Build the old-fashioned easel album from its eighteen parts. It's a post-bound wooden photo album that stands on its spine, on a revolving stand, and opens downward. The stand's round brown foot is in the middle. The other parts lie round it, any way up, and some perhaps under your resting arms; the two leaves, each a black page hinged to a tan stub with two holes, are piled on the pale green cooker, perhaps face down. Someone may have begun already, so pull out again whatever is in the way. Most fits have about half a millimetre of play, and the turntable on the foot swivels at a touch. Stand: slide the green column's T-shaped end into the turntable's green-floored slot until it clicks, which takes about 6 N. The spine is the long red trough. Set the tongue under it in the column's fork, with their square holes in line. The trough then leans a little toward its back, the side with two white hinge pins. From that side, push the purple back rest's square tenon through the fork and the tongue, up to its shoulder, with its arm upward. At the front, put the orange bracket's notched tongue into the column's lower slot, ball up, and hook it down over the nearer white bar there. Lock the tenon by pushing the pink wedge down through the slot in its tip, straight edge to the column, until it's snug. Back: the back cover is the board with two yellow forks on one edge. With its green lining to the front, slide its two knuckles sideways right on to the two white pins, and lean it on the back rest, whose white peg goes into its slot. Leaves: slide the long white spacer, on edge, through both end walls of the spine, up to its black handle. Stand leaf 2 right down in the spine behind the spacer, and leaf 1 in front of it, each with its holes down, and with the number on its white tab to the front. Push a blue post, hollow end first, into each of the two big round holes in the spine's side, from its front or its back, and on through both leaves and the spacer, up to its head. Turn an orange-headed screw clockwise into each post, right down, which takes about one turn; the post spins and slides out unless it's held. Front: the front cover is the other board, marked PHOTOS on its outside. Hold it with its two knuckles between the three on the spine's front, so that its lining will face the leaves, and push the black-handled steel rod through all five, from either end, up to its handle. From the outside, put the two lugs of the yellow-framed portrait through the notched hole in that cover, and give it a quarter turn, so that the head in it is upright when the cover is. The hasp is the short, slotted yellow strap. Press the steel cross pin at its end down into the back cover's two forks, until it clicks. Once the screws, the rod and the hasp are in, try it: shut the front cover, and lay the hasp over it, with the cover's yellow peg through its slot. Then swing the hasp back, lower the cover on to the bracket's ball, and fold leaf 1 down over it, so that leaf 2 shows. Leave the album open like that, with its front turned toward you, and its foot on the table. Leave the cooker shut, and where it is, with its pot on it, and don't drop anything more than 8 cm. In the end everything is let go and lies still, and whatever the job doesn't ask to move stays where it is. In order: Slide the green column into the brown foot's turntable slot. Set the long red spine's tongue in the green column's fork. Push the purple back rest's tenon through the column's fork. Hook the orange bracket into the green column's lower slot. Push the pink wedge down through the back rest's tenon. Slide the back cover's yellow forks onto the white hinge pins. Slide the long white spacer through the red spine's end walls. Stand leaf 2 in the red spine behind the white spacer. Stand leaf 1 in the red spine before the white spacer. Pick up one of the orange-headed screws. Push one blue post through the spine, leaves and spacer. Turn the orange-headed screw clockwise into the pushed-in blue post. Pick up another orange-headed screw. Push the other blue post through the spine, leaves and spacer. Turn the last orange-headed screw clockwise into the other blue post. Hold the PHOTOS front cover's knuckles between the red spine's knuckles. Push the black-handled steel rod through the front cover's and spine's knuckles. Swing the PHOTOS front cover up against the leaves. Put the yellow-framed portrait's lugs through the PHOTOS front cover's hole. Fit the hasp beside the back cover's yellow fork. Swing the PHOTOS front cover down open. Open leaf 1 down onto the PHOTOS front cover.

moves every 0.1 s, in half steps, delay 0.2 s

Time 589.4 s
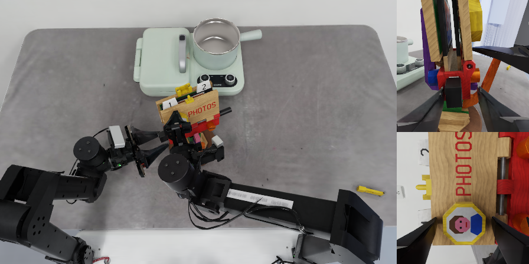C565 R486661333484523596509597478067 L478682329592499538538483409038

L493494513503492500500
L493496513503492500500
L493496513502492499500
L493496513502492499500
R505492476500500500486 L470494503502492499540
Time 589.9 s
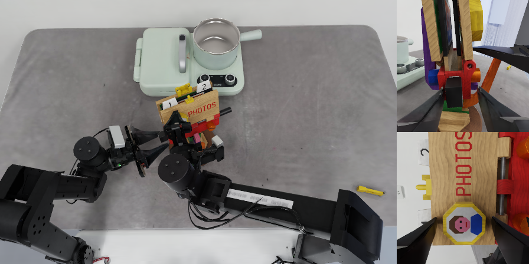C565 R486661333484523596509597478067 L478681329592498539538483409038

R508482451500500500486 L448492495503492500540
R520474444498504494492 L436490486506496501538
R533474452494508489500 L435494484508498501519
R567488509487516477500 L462504496517500502507
R592502558480522467500 L490508510525502503500
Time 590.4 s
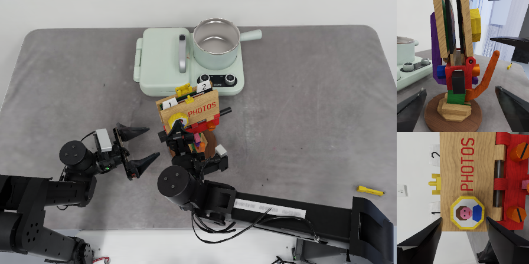C565 R490656324487525596513596477053 L467681326592498540539484409090

R610520577475522464500 L499506516525500503500
R605528568473518468500 L498502514522498503500
R608534558472516471500 L499498511514498502500
R611534553471516472500 L497496510508496501500
R614534543469516476500 L496494511504494499500
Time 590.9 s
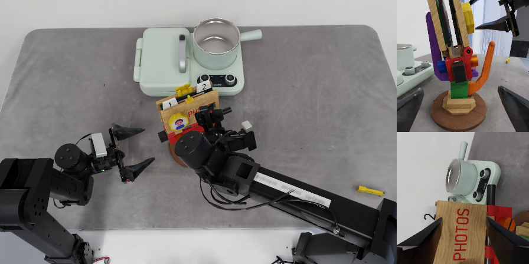C565 R515659341513541590529585457053 L466683326594495535535497406090

R616534537467516480500 L495496509504494499500
R618538525465514484500 L495496509502494499500
R619540517465514487500 L495496509
R619540507464514490500 L495498509
R621538500467516493500 L495498509
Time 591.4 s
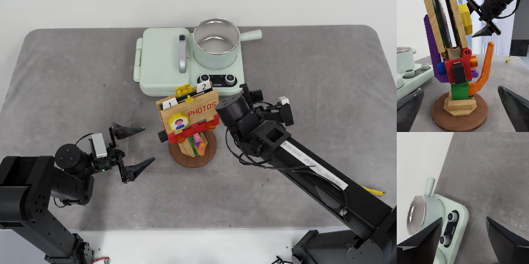C565 R546669350534559573532565431053 L466683326594494535535498406090

R620540489465516497500 L495498509
R618542480464516500500 L495498509
R614544468465516504500 L495498509
R614544461465516507500 L495498509
R609546449466518511500 L495498509
